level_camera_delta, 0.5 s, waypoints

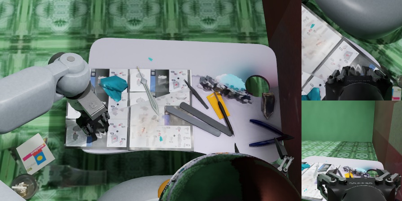R 265 996 316, -16 28 95, 99 2 16, 102. L -148 1153 390, 15 97 -17, -78 1 -63, 38. Camera 1170, 0 92 39, 100 0 0

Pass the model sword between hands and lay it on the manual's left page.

L503481501500501500499
